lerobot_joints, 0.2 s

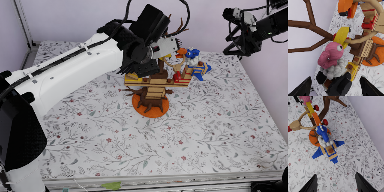R joints 27 117 147 -89 -15 -38, 384 -179 344, 37 45 -81, 88 -44 16, 64. L joints -45 101 99 -42 -16 40, 373 87 288, 69 -31 -65, -72 -31 -62, 80. Camera -122 206 699, 62 -18 -77, -10 -98 15
{"right_j1.pos": 26.7, "right_j2.pos": 116.5, "right_j3.pos": 147.2, "right_j4.pos": -89.0, "right_j5.pos": -15.2, "right_j6.pos": -38.2, "right_grip.pos": 68, "left_j1.pos": -45.1, "left_j2.pos": 101.0, "left_j3.pos": 99.5, "left_j4.pos": -42.5, "left_j5.pos": -16.0, "left_j6.pos": 39.9, "left_grip.pos": 84}

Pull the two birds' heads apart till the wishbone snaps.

{"right_j1.pos": 20.6, "right_j2.pos": 120.8, "right_j3.pos": 147.3, "right_j4.pos": -88.7, "right_j5.pos": -35.7, "right_j6.pos": -53.3, "right_grip.pos": 68, "left_j1.pos": -45.1, "left_j2.pos": 101.0, "left_j3.pos": 99.9, "left_j4.pos": -42.5, "left_j5.pos": -16.2, "left_j6.pos": 39.5, "left_grip.pos": 84}
